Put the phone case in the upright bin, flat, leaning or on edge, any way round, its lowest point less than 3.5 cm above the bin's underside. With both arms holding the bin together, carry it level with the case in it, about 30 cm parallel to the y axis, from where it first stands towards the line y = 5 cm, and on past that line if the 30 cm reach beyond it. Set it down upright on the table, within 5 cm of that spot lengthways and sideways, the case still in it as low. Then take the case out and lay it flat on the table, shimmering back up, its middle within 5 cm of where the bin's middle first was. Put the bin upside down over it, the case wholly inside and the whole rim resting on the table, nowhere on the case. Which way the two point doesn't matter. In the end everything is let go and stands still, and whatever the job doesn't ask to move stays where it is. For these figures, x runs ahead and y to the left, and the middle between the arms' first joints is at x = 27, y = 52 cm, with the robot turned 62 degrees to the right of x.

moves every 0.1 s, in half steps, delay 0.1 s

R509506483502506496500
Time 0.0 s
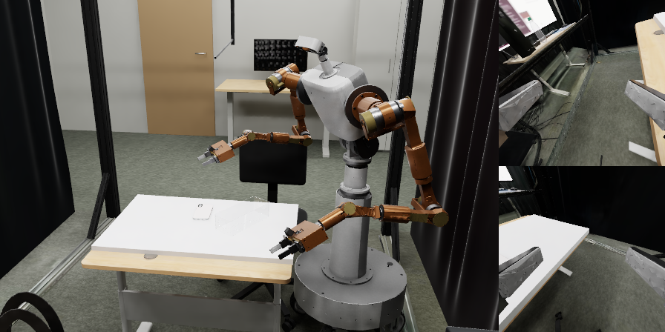C520 R439687782413536468465499594084e579675837 L520688563415539465477533592083e664674605

R517520469505512493500 L498502504
R527530436507514489500 L498502504
R533538414512514484500
R534542390515500478500
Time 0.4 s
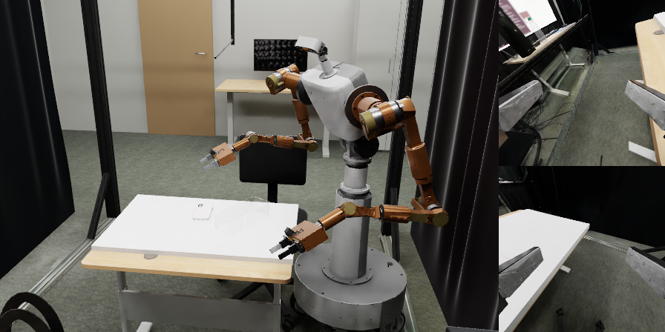C520 R443692770413544479474495596084e582678817 L520688563415539465477533592083e664674605

R529544382520488475500e467516415
R519542381524474474500e417536476
R511542383526460473500
R500538396526450473500
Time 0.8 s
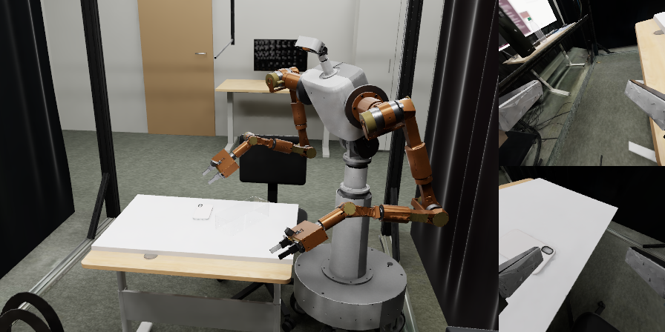C520 R448700745427563473454486588084e569683802 L520688563415539465477533592083e664674605

R496532401523446473500e338534504
R491528413522444474500e332522500
R487526422521442476500
R484524428518442476500
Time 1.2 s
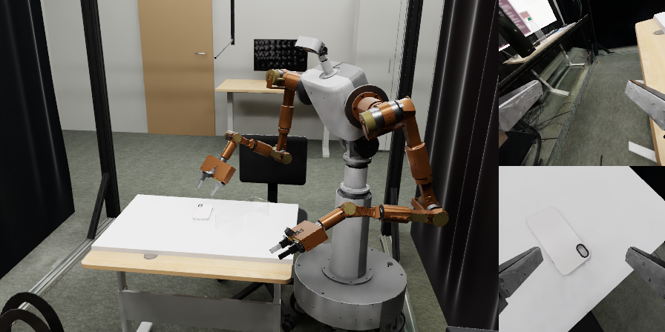C520 R447706725457580459419486558084e538687799 L520688563415539465477533592083e664674605

R486522432517442477500
R484516445514450480500
R487514454512458481500
R490512467510466485500
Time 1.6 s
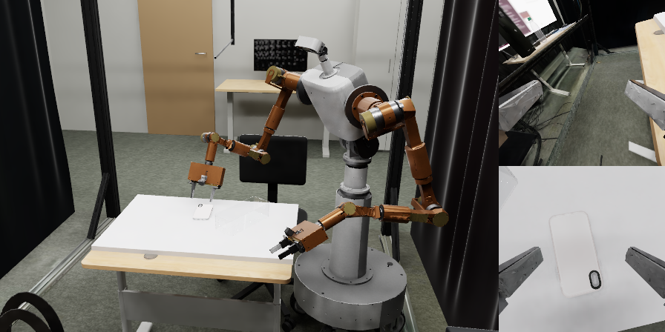C520 R444710712486589457402495521084e514683793 L520688563415539465477533592083e664674605

R492510474507472489500
R497508488505486493500
R499504498
R503506501
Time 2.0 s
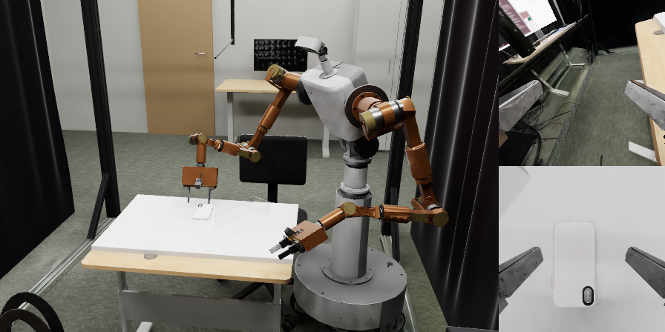C520 R443710708495591458400499508084e504680788 L520688563415539465477533592083e664674605

R504508502
R504506502
R501504502
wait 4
R508512502
R515526503
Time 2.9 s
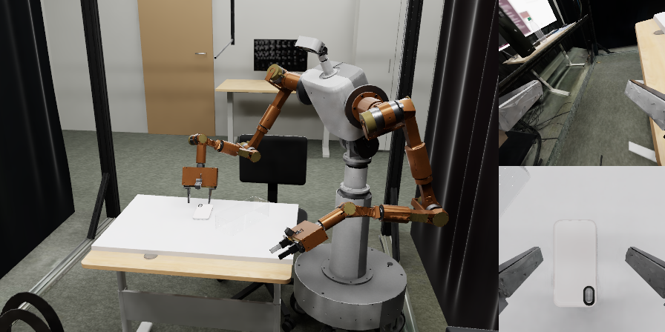C520 R443712709496591459400499509084e505680789 L520688563415539465477533592083e664674605

R518534503
R517536502
R510530501
R505524501
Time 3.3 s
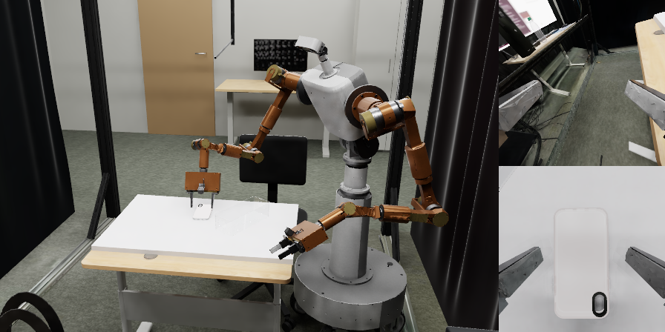C520 R446718709496591459400500509084e509682791 L520688563415539465477533592083e664674605

R501518502
R500518500
R500518500
R500518500
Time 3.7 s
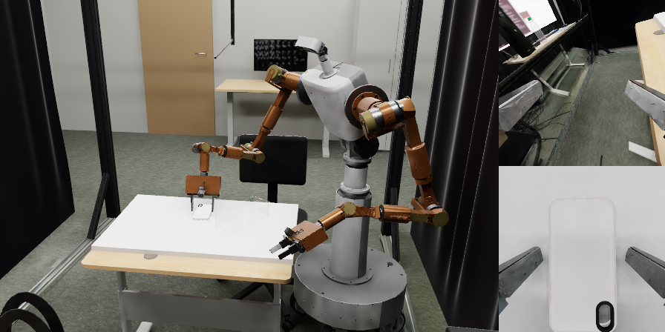C520 R446722710496591459400500509084e510682791 L520688563415539465477533592083e664674605

R500510500500500500478
R500502500500500500478
R501500502500500500489
R501500502500500500490e508502493
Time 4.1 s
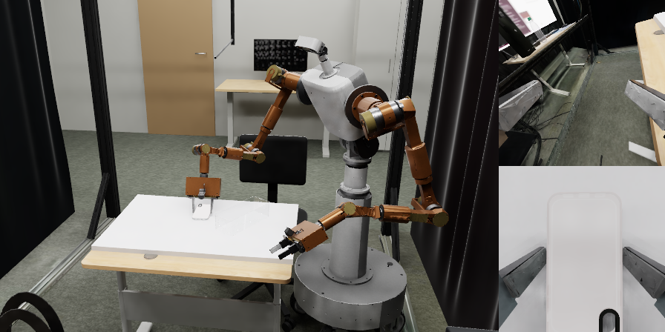C520 R446723709496591459400499509073e510683791 L520688563415539465477533592083e664674605

R500502500500500500490e508500493
hold
hold
hold
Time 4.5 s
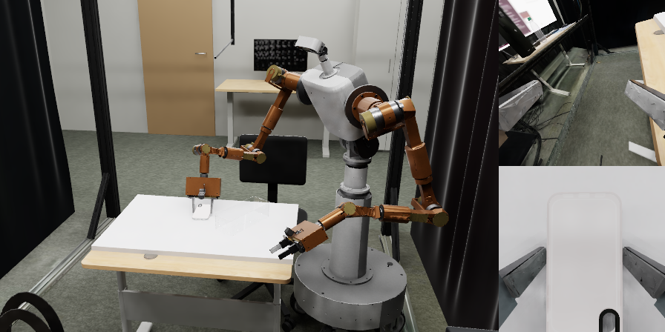C520 R446723709496591459400499509073e511683791 L520688563415539465477533592083e664674605

R500478500 L489502518502502499460
R500458500 L479504535502506499460
R515432489495492499490 L461506564503512498468
R527412480489486497490 L450512585504516495484
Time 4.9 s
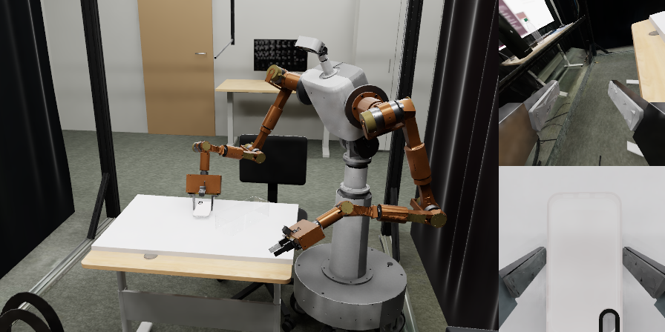C520 R448716709498591458400501507073e510682790 L516689570414540469482532593038e660676604

R555414464477474492490 L439512602506522494493e449522465
R578424451467464487490 L435514611508524493500e437522455
R590438444463458484490 L433512612509528492500
R595448440460454484490 L433512612509530492500
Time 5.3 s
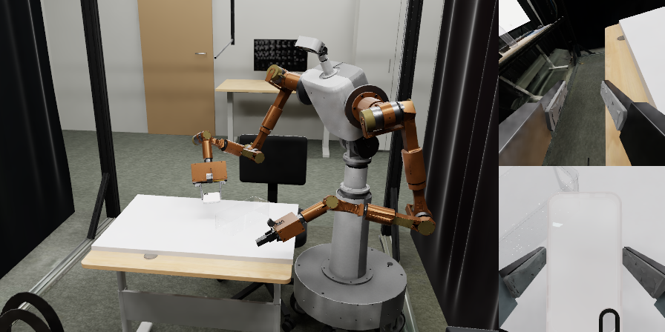C520 R463699699517579441402507481073e510681786 L502693594412546488501526596032e648680597

R598456441460454484490 L432512611509534492500
R598460441460454484490 L433512615511536491500
R596462442460456484490 L432510611510538490500
R593462444460458484490 L433510612512540489500
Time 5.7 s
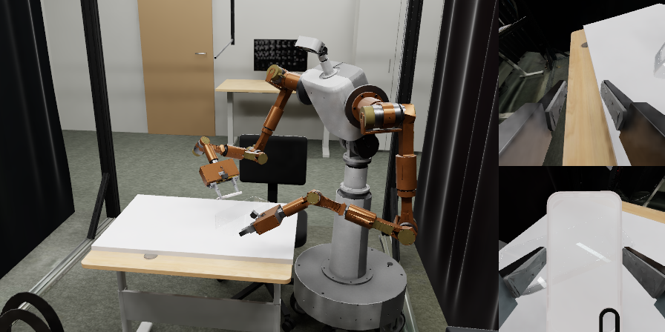C520 R484691687548557433416507446073e513681780 L488697619416553515528517594032e627682585

R577468453467464487490 L433510608512540489500
R563474461473470490490 L435510607512542489500
R542482473482478492490 L445506589511538491500
R528486481487486494490 L453502571509532492500
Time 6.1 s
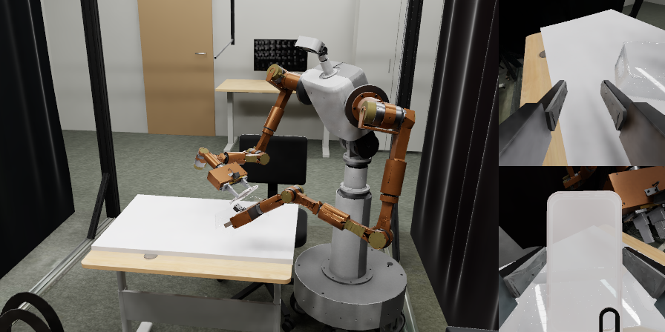C520 R498686679567538436431500428073e515679774 L476699641430557544556505583032e602680574

R513492490494494497490 L467502551508522493500
R503498498 L474498536507516496500
L487500517503508498500
Re492500507 L495500503
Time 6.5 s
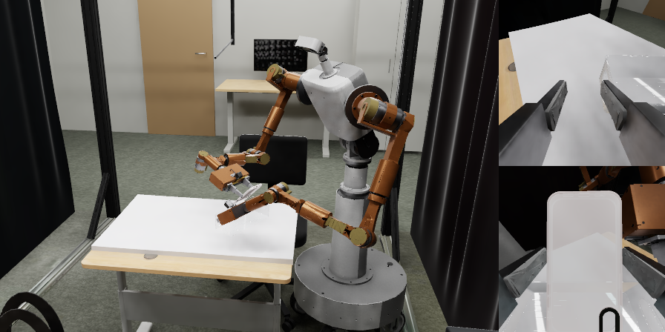C520 R499685678569536437433499426073e514679772 L471701650439557555566499575032e589676570

Re491500505
hold
hold
hold
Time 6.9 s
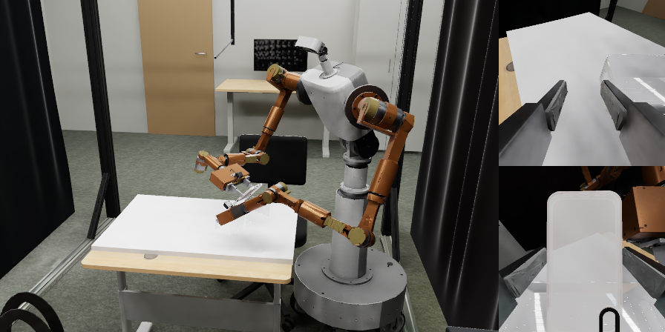C520 R499685678569536437433499426073e514679773 L471701650439557554566500575032e588675569

hold
R502514503
R505528509
R506548515
R507562519
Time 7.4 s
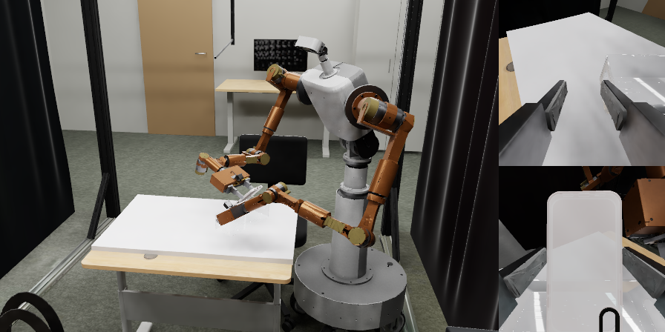C520 R500690679569535437433498426073e515680775 L471701650439557554566500575032e588675569

R506564522
R505560520
R500546516
R496534514
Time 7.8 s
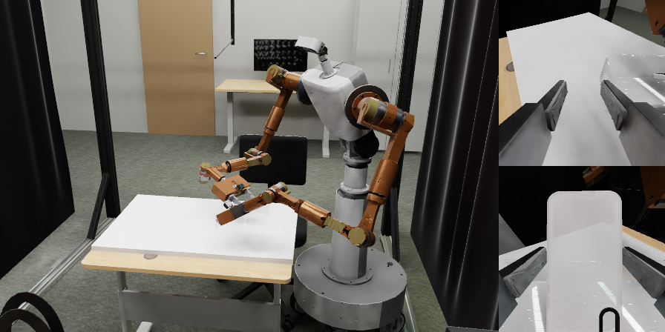C520 R501702683569536437433499426073e517682779 L471701650439557554566500575032e588675569

R493522511
R492514509
R496508505500502500514
R498502501500502500513
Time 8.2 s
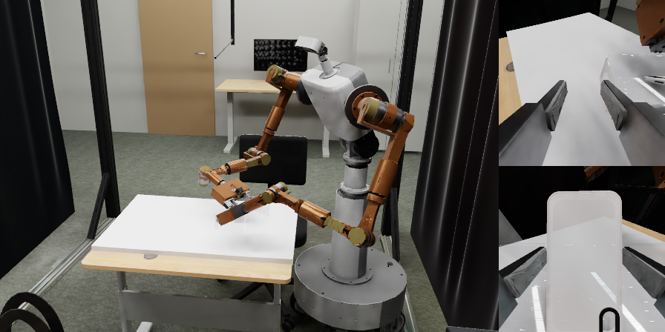C520 R500706685569536437433499426080e516682781 L471701650439557554566500575032e588675569

R500500500500500500505
hold
hold
hold
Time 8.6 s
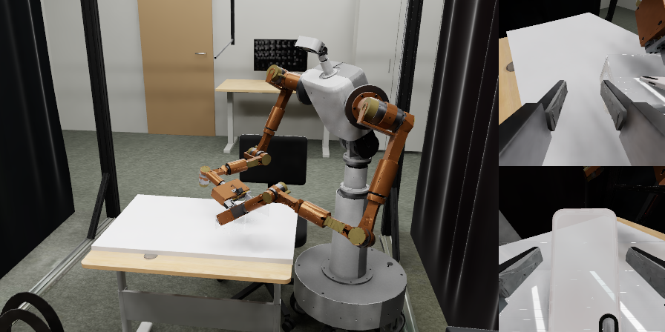C520 R500706685569536437433499426085e517682782 L471701650439557554566500575032e588675569

R492488507 L501500502
R484476516 L503502505
R478466526507512500500 L504502507
R474462531514522501500 L507500508501502502500
R486478531527538503500 L509500511
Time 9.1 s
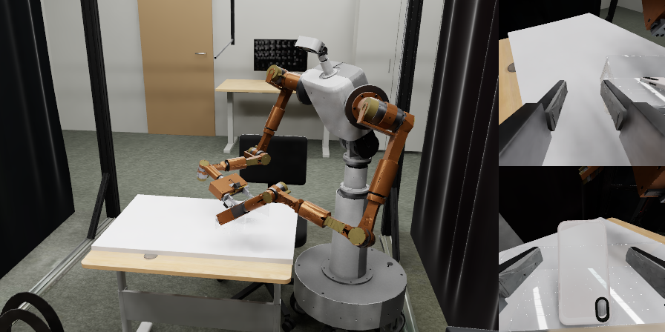C520 R495699690563539433427503432085e520683785 L471700650438557554566500575032e589676570

R496490530536552502500 L507502512
R505498529539558503460 L508504514
R508502526539558503460 L512502516501500502500
R511504526537556504467 L513502518
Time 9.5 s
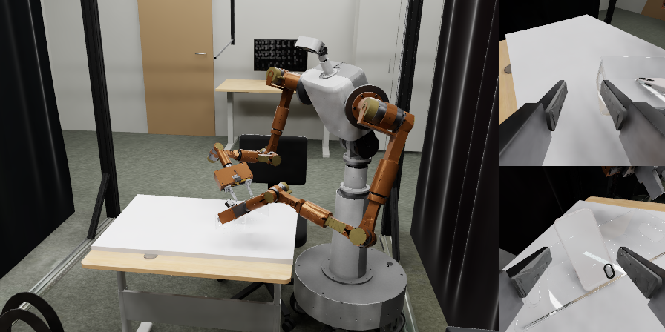C520 R494698696533561428406516471049e534687791 L473700653438556555566501575032e590677571

R511504526537556504483 L513504518503500501500
R513502530539558503493e553500508 L510502517
R515502533538558501500e539500503 L511502515
R515502538539556503500 L508502514
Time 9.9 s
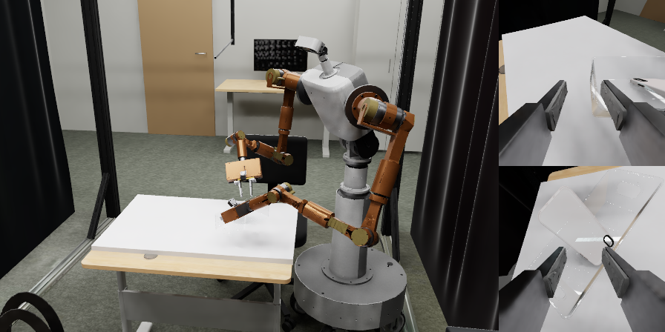C520 R496699702501580440403516519034e548687791 L475701656437555556566500575032e592678574

R517502541539556503500 L507502512501502502500
R520498542534552503500e513496479 L507500512
R522500545533548502500e491500484 L507502508
R512500537525534504500 L506502506
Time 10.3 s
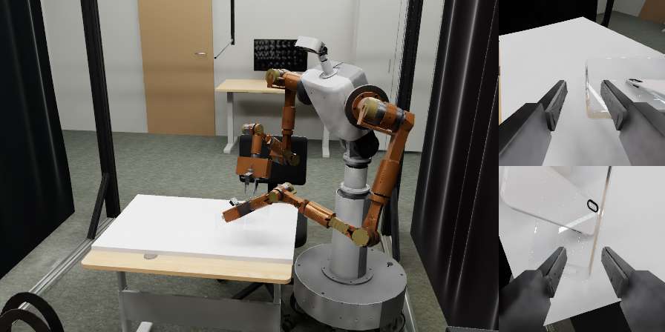C520 R501700712482593468420505559034e553686787 L476701658438554556567500574032e593679575

R510498525515522503500 L503500505
R506500510507512500500e482502501 L502500503
R503500501e476504507
hold
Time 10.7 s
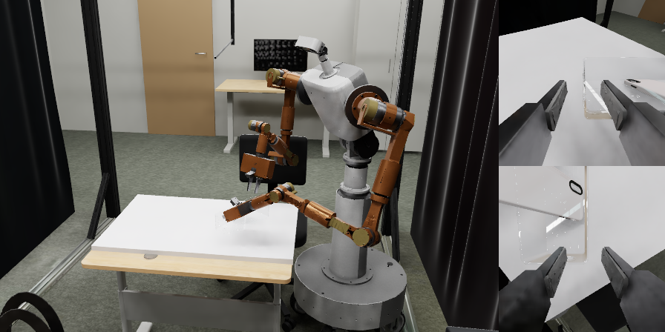C520 R502699715478595476426500567034e551686786 L477701659437554556567500574032e594679576

hold
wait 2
R498512497 L493510508
R494526494 L487520514
R493536492500504500500e480506525 L484528521
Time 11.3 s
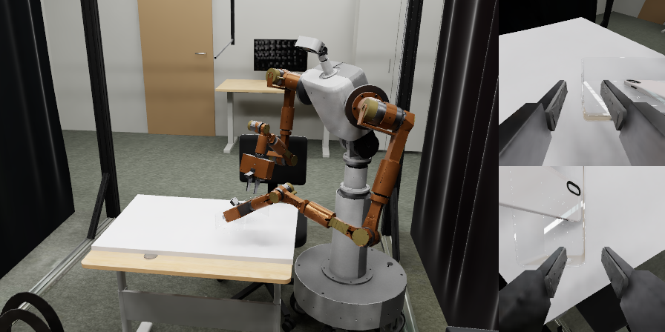C520 R502702714478595476426500567034e549687788 L476704660438554556567500574032e593680577

R493542492e473508529 L481530523
R492538493 L479524524
R492534493 L480518521
R493530495 L480514518
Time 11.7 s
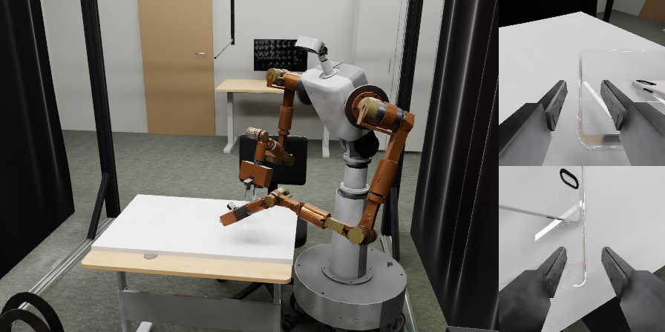C520 R500709712478595477427500568034e547688792 L472709665438554556567500574032e590681581

R495526496e478504515 L483514514
R498514497500500500467e473504513 L491506508500500500468
R498504501500500500467 L497502502500500500468
R500500500500500500487 L500500500500500500487
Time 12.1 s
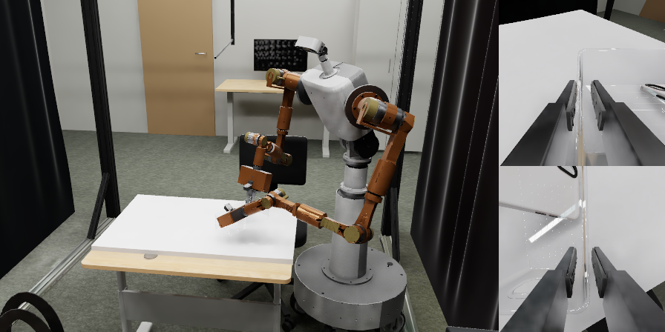C520 R500713712479595477426500567002e544688795 L470711666438554556567500574002e588681583

hold
hold
hold
R496478500 L498478501
R494456501 L494456501
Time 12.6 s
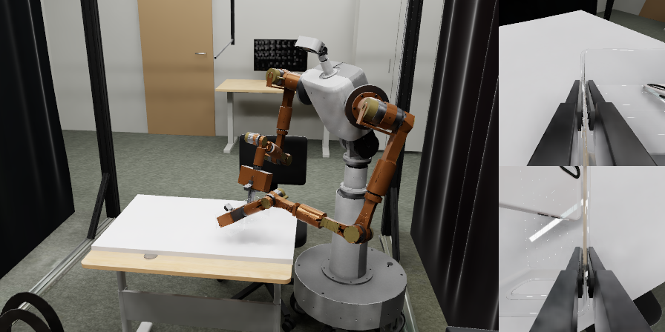C520 R500712712479595477426500567002e542688793 L470710667438555556567500574002e587680584

R463448503500500500500 L467448503501496502499
R437448507500496500500 L445448504
R409466511498496501500e412492491 L420466509500494500499
R392486514498496501500e409492506 L404484509498492501499
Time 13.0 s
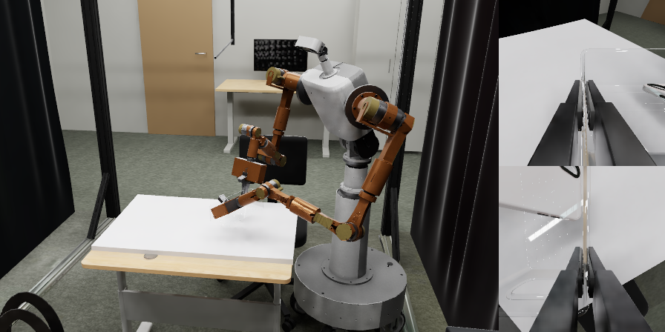C520 R488703714480595477424499565002e532687790 L459700667436554554565500576002e578678587

R384494516500494500500 L400492511500492500499
R383496517500494500500 L399494512500492500499
R383496514498494501500 L398494511501492502499
R383498517498496501500 L398494511501492502499
